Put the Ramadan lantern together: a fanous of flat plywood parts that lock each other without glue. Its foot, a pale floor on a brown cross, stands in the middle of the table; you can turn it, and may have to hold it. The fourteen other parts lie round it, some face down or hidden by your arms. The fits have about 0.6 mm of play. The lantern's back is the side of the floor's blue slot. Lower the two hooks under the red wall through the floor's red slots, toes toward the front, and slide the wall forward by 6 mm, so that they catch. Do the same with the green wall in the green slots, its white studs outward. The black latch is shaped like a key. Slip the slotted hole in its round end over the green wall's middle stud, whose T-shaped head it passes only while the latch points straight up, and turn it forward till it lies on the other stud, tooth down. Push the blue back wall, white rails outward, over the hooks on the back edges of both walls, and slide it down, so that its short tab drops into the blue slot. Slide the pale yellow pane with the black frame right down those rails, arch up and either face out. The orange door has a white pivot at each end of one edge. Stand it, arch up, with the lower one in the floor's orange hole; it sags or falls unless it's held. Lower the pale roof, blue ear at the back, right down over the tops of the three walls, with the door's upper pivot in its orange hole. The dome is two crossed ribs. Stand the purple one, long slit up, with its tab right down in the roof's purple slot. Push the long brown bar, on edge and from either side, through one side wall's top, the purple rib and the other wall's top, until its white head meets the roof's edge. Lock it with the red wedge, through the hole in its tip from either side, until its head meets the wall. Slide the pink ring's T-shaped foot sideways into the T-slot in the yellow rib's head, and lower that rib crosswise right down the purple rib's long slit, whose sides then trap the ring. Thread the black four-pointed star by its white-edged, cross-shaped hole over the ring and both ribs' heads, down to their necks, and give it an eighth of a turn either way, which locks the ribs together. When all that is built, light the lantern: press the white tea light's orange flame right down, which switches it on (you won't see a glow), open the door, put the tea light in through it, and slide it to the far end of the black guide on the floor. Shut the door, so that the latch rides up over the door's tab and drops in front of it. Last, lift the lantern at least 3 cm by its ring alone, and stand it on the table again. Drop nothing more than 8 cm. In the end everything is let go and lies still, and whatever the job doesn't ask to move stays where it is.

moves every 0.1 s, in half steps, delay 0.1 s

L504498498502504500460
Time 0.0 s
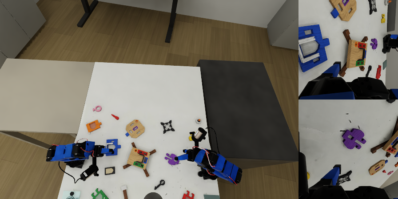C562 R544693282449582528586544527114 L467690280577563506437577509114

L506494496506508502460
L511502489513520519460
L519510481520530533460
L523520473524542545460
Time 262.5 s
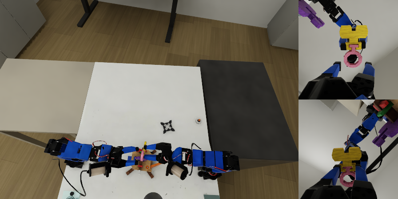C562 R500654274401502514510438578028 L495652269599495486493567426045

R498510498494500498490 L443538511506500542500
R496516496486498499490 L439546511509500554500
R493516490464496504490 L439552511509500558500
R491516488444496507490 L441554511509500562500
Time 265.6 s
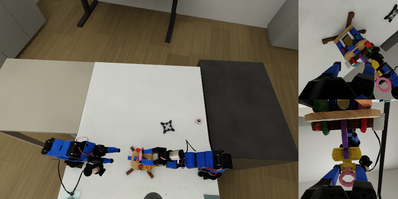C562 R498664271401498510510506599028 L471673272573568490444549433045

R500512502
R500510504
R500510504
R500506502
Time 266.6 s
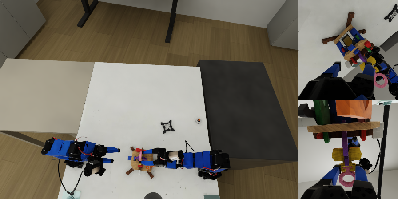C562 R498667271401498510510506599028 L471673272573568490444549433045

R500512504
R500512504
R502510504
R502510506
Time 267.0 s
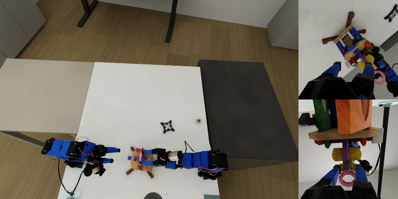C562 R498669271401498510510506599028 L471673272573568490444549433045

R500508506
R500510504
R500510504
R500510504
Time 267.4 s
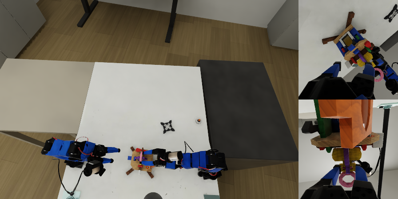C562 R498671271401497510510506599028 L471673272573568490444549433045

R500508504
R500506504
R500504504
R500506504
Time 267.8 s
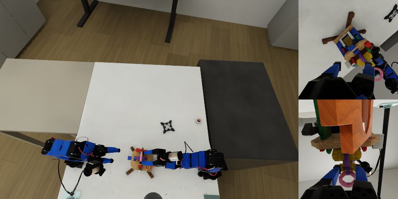C562 R498671272401496511510506599028 L471673272573568490444549433045

R500504504
R500504504
R500504504
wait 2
R500500502500500500514
R500498502500500502509
R500498504500502502507 L500502500
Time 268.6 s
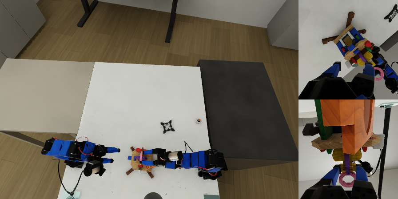C562 R498672272401497511511506599033 L471673272573568490444549433045

R500492500 L502504500
R504486500500500506500
R508480498501500510500
R522484497502500506488
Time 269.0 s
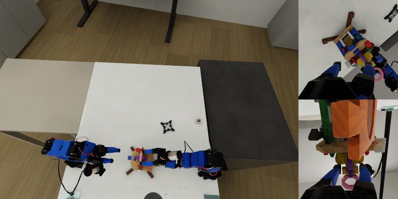C562 R498673273401497512512507599037 L471673272573568490444549433045

R536490496502500500488
R539498512503508486492
R538502528505512474500
R532500544506518462500
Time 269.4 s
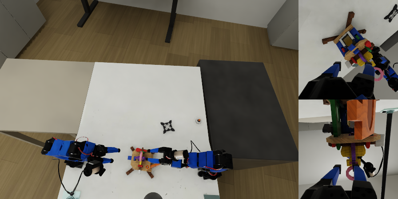C562 R505672275401505516516505599026 L471673272573568490444549433045

R525500555504522454500
R525496557502522454500
R527498557499520452500
R533508554493518448500
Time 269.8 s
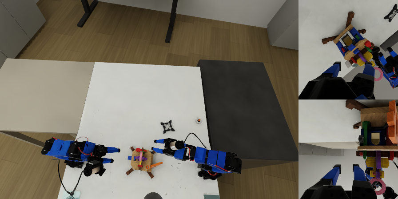C562 R512676287415543531532496595025 L471673272573568490444550433045

R535514554489518444500
R543532556481518439500
R549538557477518439500
R559552555467518438500
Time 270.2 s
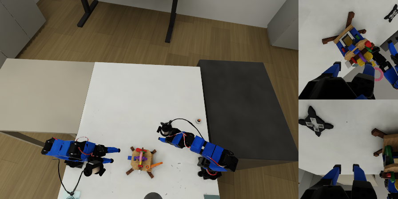C562 R521684299450580532543491590025 L471673272573568490444549433045

R563558553459516440500
R558550543459512450500
R548540534462510464500
R525520523479506481500
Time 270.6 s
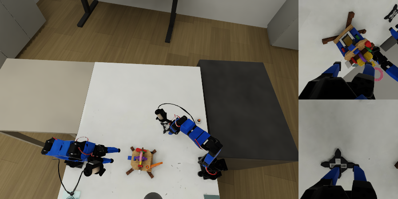C562 R535697308494600505551499586025 L471673272573568490444549433045

R509506512494502494500
R498496506
R498496502
R496494502
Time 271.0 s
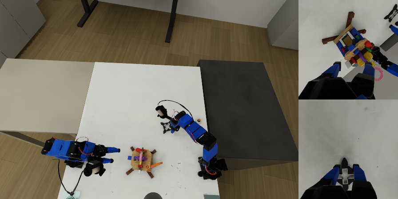C562 R538700310501600497554502584025 L471673272573568490444550433045

R496492502
R496492502
R496492502
R498496500
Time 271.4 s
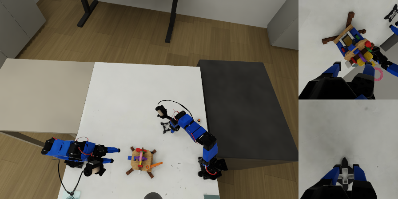C562 R538700310501600497554502584025 L471673272573568490444550433045

hold
R498496500
hold
hold
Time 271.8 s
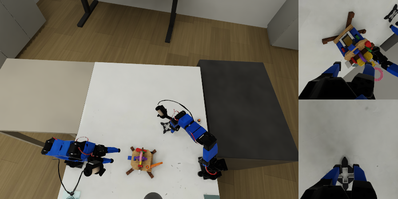C562 R538700311500600498553502585025 L471673272573568490444550433045

R502506500
R504512498498500498500
R502522500498500498500
R498528506502498502500
R502524504
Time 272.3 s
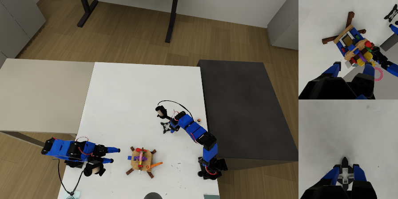C562 R537701311500600499552501585025 L471673272573568490444550433045

R504516502
R502516500
R502518500
R504520498
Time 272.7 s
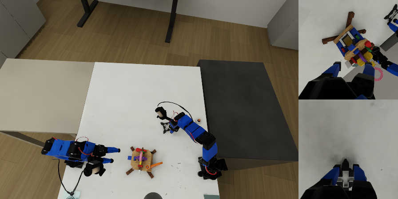C562 R537705311499600499552501586025 L471673272573568490444550433045

R504522500
R496512494500502500489
R489500489502502502489
R494500492500502500478
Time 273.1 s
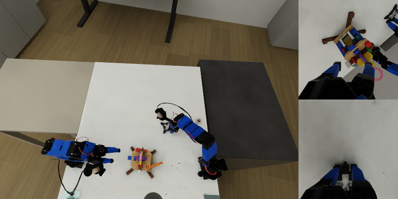C562 R537707311499600499552501585019 L471673272573568490444550433045

R498502496500500500484
R498502498500500500488
R498500498500500500488
R498500498500500500488
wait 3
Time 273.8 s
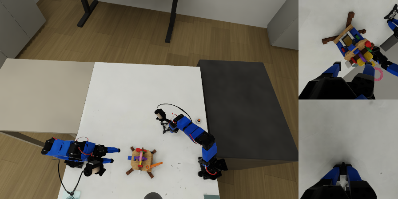C562 R537707310499600499552501586013 L471673272573568490444550433045

hold
R500498500500502500490
R500496500498504500490
R498496502498522500490
R496494504500538500490
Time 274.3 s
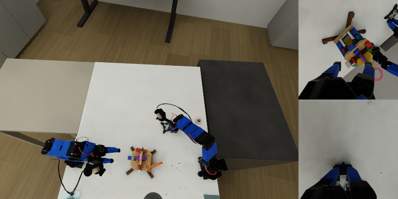C562 R537707310499600499556501583013 L471673272573568490444550433045

R496500506500540502490
R498506504500540500490
R500506502498526500514
R500506500498510500508
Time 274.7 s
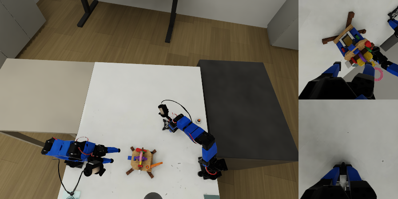C562 R536706311499600499577501564014 L471673272573568490444550433045

R502504504500504500506
R506502506
R508500506
R506500508
R506500506502500502500
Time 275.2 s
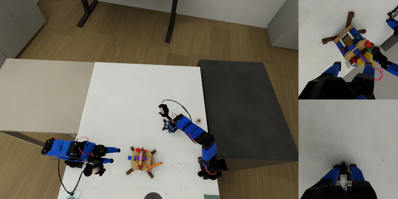C562 R536707311499600499579501562021 L471673272573568490444550433045

R506496504504502504500
R506498502517502513500
R504496504529502522500
R508496500538502528500
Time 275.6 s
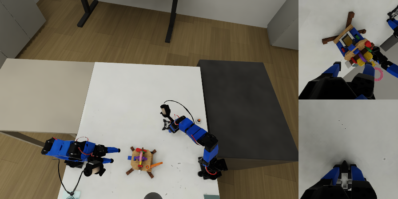C562 R536706312491599510578501562021 L471673272573568490444550433045

R508498500544502532500
R508500500544502532500
R508502498544502532500
R508506498535502524500
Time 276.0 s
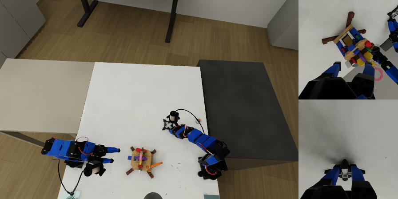C562 R536705312466585541578501562021 L471673272573568490444550433045

R510510495525502517500
R508506500517502511500
R508508498506502502500
R506502502
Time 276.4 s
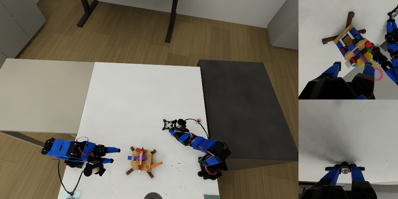C562 R536705312455570555579501562021 L471673272573568490444550433045

R506504502
R506502502
R506502502
R504502502
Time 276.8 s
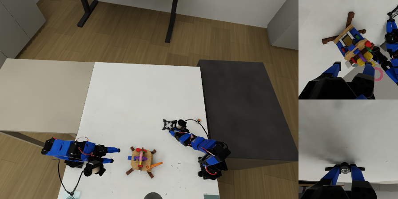C562 R536705312455570556579501562021 L471673272573568490444550433045

hold
hold
R492500500500500504494
R480502499498500508494
R484502499498500506481
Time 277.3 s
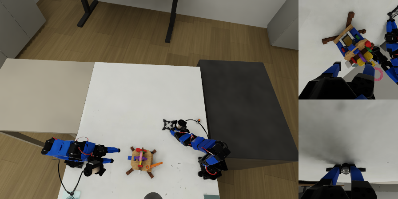C562 R536706312456570556579501561018 L471673272573568490444550433045

R490496501500498502484
R496498498500498502488
R494496500500500502488
R496498498500498500488
R494498500
R496500498
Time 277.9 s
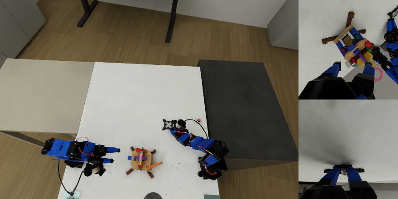C562 R535706312454569556579502562013 L471673272573568490444550433045

hold
hold
hold
R500496498 L500502500
R504492498
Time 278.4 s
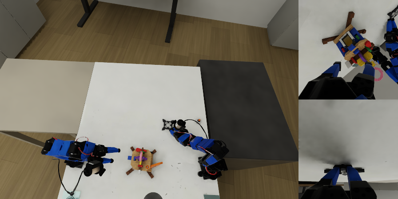C562 R535706312454569556578502562013 L471673272573568490444550433045

R500476498 L500504500500500504500
R496464496500496498490
R496470496
R498482498 L500502500
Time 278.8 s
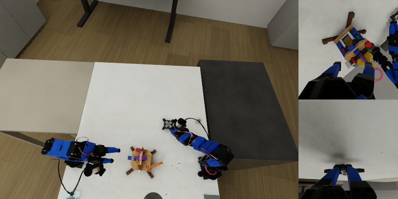C562 R535701311454570555578502563013 L471673272573568490444549433045

R500494498
hold
hold
hold
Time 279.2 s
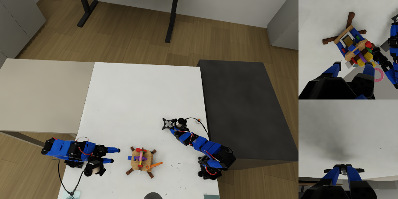C562 R534700311453570555578502563013 L471673272572568490444549433045

hold
R496492498502498502490
R494488496
R485470477498488500490
R472448459498478500490
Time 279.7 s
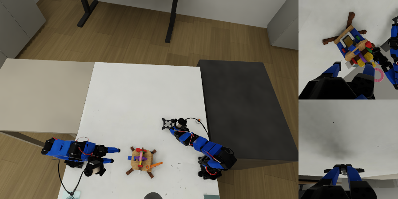C562 R533697310452569553576502565013 L471674272572569490444549433045

R465426448502470502490
R465416438500466502490
R466410434500466504490
R472412431500466502490
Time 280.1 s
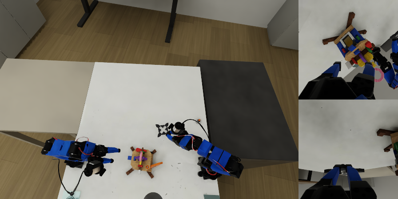C562 R526682297441570541559502581013 L471674272572569490444549433045

R476418433498466500490
R476422433498466500490
R461436436498466500490
R447446439498466500490
